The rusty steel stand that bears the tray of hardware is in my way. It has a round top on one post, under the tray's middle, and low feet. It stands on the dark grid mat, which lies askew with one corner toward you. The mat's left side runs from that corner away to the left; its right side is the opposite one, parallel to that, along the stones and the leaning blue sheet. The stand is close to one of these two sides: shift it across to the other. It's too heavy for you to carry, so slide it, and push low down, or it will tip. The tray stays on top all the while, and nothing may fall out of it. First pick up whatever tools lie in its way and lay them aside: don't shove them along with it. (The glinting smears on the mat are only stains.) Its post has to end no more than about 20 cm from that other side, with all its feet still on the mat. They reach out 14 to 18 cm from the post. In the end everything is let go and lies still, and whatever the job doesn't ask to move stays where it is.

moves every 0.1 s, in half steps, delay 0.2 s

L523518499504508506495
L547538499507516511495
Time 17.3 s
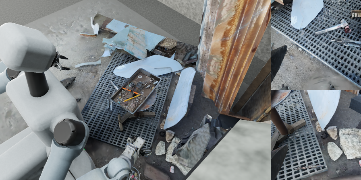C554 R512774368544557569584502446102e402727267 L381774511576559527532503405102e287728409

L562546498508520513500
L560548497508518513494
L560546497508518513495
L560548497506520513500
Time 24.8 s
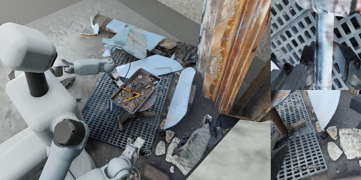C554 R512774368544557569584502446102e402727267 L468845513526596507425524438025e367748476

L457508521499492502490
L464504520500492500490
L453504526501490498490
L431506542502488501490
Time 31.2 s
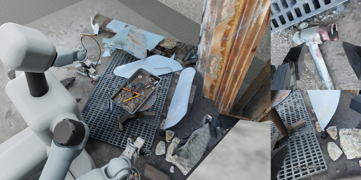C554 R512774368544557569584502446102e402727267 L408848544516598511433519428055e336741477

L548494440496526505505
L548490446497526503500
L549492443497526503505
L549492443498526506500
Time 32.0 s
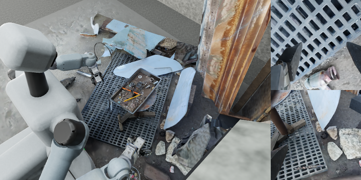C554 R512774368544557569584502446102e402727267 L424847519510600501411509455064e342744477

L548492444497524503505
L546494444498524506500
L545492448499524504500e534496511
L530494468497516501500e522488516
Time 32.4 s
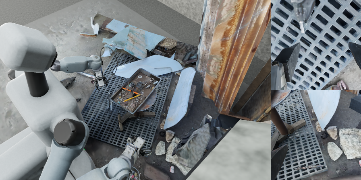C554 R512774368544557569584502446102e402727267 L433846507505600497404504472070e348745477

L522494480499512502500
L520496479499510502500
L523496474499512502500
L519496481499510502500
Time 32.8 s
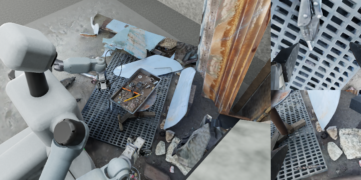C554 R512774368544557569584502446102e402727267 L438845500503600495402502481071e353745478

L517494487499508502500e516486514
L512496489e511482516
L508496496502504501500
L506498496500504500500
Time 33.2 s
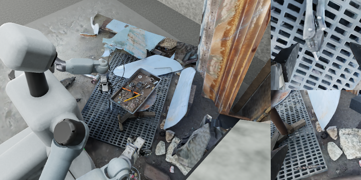C554 R512774368544557569584502446102e402727267 L441845496501600495401501487071e356744479

L510498495500504500500
L511496493500504500500
L509496492500504500500e510484514
L505498497e508484515
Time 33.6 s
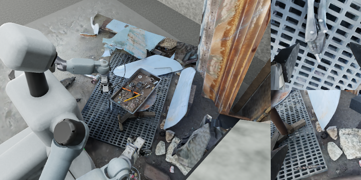C554 R512774368544557569584502446102e402727267 L442845495501600494401500490071e357743480

L503498505
L503498505
L503498505
L503498505
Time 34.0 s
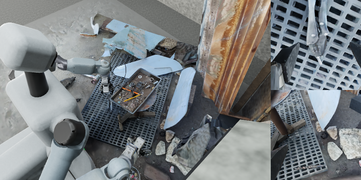C554 R512774368544557569584502446102e402727267 L443845494501600494400500491071e358742482

hold
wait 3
L504524493494504498500
L511550487489508496500
L507564485489508496500
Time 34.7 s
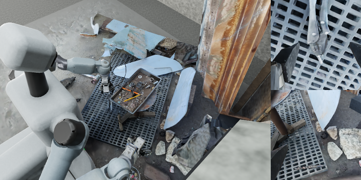C554 R512774368544557569584502446102e402727267 L444846494502600493400501492071e359742481

L503564486491506497500
L496550492494502500500
L495538496
L496532499
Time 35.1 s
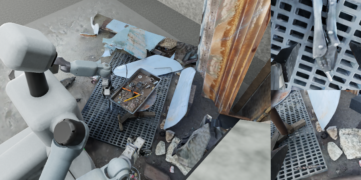C554 R512774368544557569584502446102e402727267 L446857491505599486400504497071e363745479

L497530497
L495520496499500502460
L495510496499500502460
L499504497500500500460
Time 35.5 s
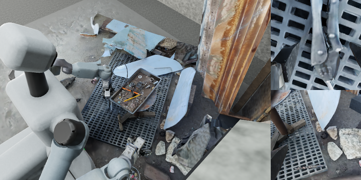C554 R512774368544557569584502446102e402727267 L446861492504599486400504496066e365746478

L499502496500502500460
L495504496499502502470
L497504497499500502485
hold
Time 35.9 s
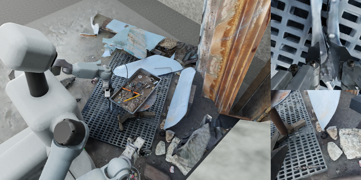C554 R512774368544557569584502446102e402727267 L445862492504599486400503497000e366747477

hold
hold
L500488500
L500478500
L504458501
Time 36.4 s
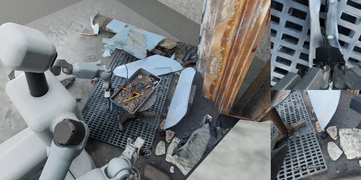C554 R512774368544557569584502446102e402727267 L445862491503599486400503496000e365746478

L504444501
L508428503
L509418503
L511444504
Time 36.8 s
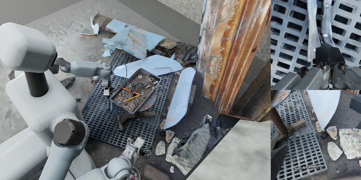C554 R512774368544557569584502446102e402727267 L444852491502599485400502496000e362744480

L511478504
L504496501
hold
hold
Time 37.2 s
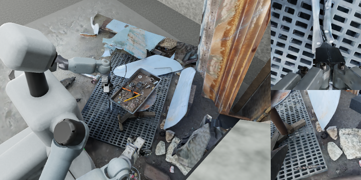C554 R512774368544557569584502446102e402727267 L445846491503599486400503496000e360742482

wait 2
L502498501501500498540
L502498501500500500540
L500500500500500500540
L500500500500500500540
L500500500500500500532
L500500500500500500520
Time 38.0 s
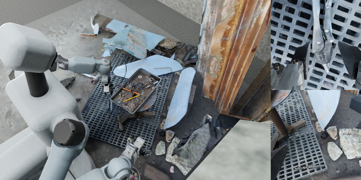C554 R512774368544557569584502446102e402727267 L445845491504599486400503496051e360742482

L500500500500500500507
hold
hold
hold
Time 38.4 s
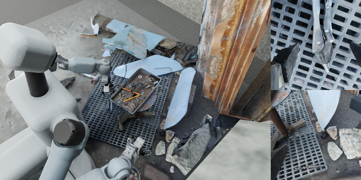C554 R512774368544557569584502446102e402727267 L445845491504599486400503496071e360743481

hold
L502530501
L501560503499500502500
L492550499
L489546501
L496552505499500504500
L494550498
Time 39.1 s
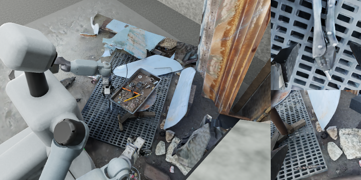C554 R512774368544557569584502446102e402727267 L446853492503599485400503496071e363744480

L492534504
L496526505
L497526501
L498516499500502500460
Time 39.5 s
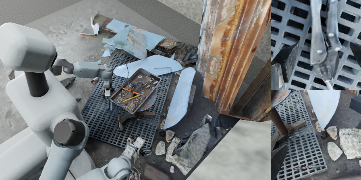C554 R512774368544557569584502446102e402727267 L446862492502599485400502496071e368747477

L496506501499500502460
L496502501499500502460
L498502499502500501460
L498502499502500501460
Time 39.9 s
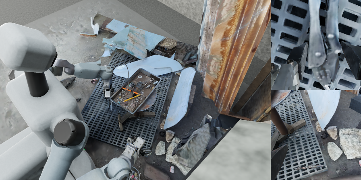C554 R512774368544557569584502446102e402727267 L446864492502599484400501496048e369747477

L498502499500502500460
L498486499
L498470499
L502428501
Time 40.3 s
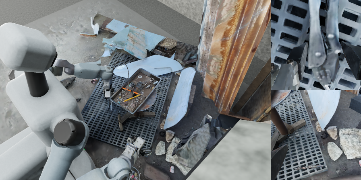C554 R512774368544557569584502446102e402727267 L445863492501599484400501497048e367746478

L509394499
L516424501
L521468501
L507494498
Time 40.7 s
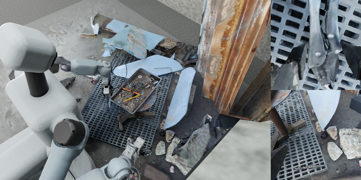C554 R512774368544557569584502446102e402727267 L445849492501599485400501497048e363744480

L504496499
L504496499
L504496499
L504496499
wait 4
L475500517500494500490
L451502532500490500490
L430506544502488501490
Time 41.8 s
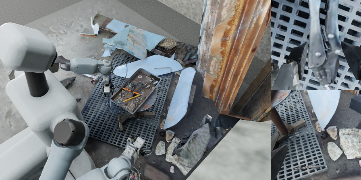C554 R512774368544557569584502446102e402727267 L445848492502599484400502496048e360742481

L432508538502490501490
L437506536500490500490
L437506538500490500490
L433506541500488500490
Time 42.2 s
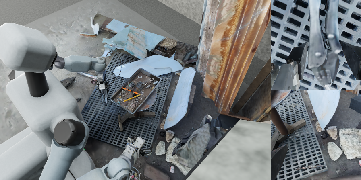C554 R512774368544557569584502446102e402727267 L432849501503599485401502488048e351740483

L434506539499488502490
L434506539499490502490
L433506541502490501490
L431506542502488501490
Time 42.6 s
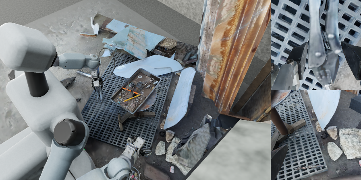C554 R512774368544557569584502446102e402727267 L420849509504599485402502480048e343736483

L432506540500488500490
L432506540500488500490
L429506542501488503490
L431506542501488503490
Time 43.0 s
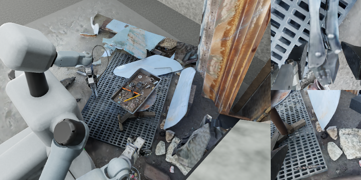C554 R512774368544557569584502446102e402727267 L407850517506599486404502472048e337733483

L433506541500488500490
L429506542500488500490
L427506543501488503490
L432520540501490503490
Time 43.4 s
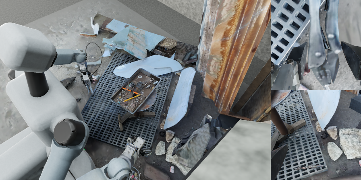C554 R512774368544557569584502446102e402727267 L395851525508599487406502465048e332730483

L439534537500490500490
L452530524499492502490e503516491
L471536511e514524490
L491544503
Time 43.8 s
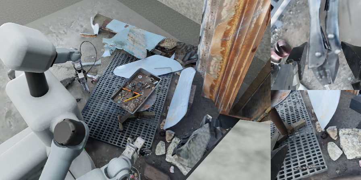C554 R512774368544557569584502446102e402727267 L384855532508599488409502459048e332731483

L492546499
L488534504
L488528504
L491524503
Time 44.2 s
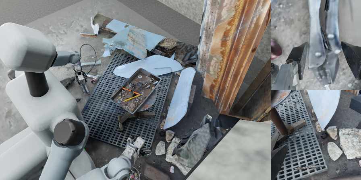C554 R512774368544557569584502446102e402727267 L384863532508599488409502459048e336735481

L491518501
L491514503
L493512502
L494514500
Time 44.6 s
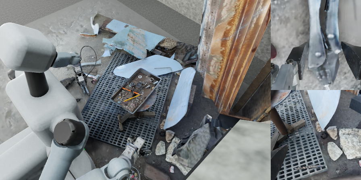C554 R512774368544557569584502446102e402727267 L384866533508599488409502458048e339737481

L494514500
L491514501
L491510501
L493504502501500503521
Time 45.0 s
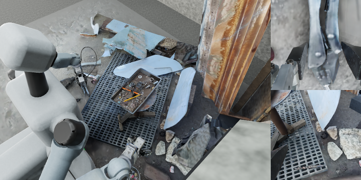C554 R512774368544557569584502446102e402727267 L384869532508599488409502459048e341738481

L493502502501500503521
L494502500500500500518
L490504499499500502506
L488504498
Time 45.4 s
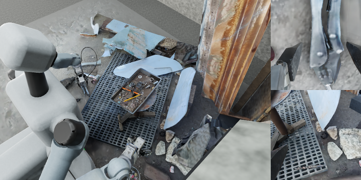C554 R512774368544557569584502446102e402727267 L384869533508599488409502458065e341739481

L492502497
L494502498
L494502498
L496502499
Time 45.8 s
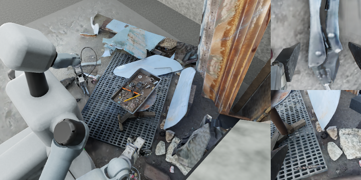C554 R512774368544557569584502446102e402727267 L384869533508599488409502458068e341739481

hold
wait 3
R499516515503492499500 L500470500497498497500
R499532527507486498500 L501440498496496494500
R499542534508482501500 L503422505496494492500
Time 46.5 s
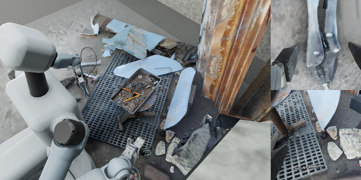C554 R512775369543556571585501447102e404728266 L383868532508599486409501458068e339737481

R499532521504488501500e537504489 L508448501496498492500
R502536526506486500492e546510490 L525456489495496490500
R499548540509480499492 L535448478489490488500
R500546532506484500494 L529452484493492489500
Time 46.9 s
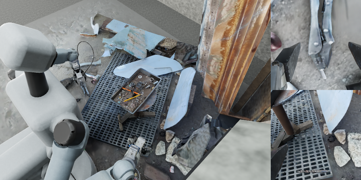C554 R512781375535552578590503457100e412730265 L384856531513598483411504454068e332732482

R499538527506486500494 L541474478493492489500
R500538532507484498495 L555490462489490488500
R502544532507482498500 L568492455488488485500
R501530522504488499500 L541494472493492489500
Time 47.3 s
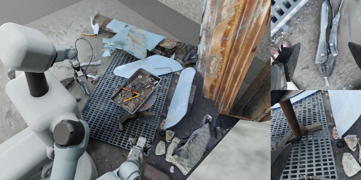C554 R512789381526547584595504468091e420734265 L392850526522595478415508447068e328730481

R502530520504490501500 L541496472493494489500
R499534529506484500500 L554494465490490486500
R499542534507482498500 L567492457488488485500
R501532522504488499500 L546496471491492490500
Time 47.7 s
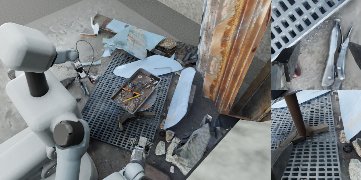C554 R511796387517543588598505479090e428739267 L401849519532591474420511442068e328732480

R501532522504488499492 L546494471491492489500
R501536528507486498492 L554494465490488486500
R502542532506484500494 L563494458488488485500
R501530522504488499500 L546496469492492491500
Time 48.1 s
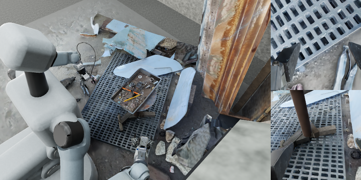C554 R511802392509539592599504488084e436744271 L411848512541586470425513435068e329735478

R503528522504488499495 L545494473493492489500e502522482
R499536529506484500495 L556490466490490486500e503528478
R504542533507484498500 L566492455486488485500
R504532520504490499500 L546494471492492491500
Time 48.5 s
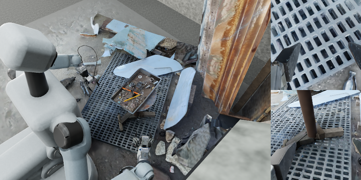C554 R511807397501535593600504497081e442748276 L419848506548582468430514430068e329738476

R501530523504488499500 L543494472493492489500
R498534531507484498500 L556490466490488486500
R501538536507484498500 L563492456488488485500
R501528523504490501500 L544494470491492490500
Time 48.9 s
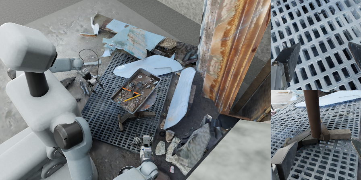C554 R511814403490531595600502509078e450754284 L431847498558574466437514424068e331743472

R499524527504490501492 L543494472491492490500
R497526535507484498492 L554492470490488486500
R495530540509482499494 L563494458488486485500
R499524527504490499500 L542496470492492491500
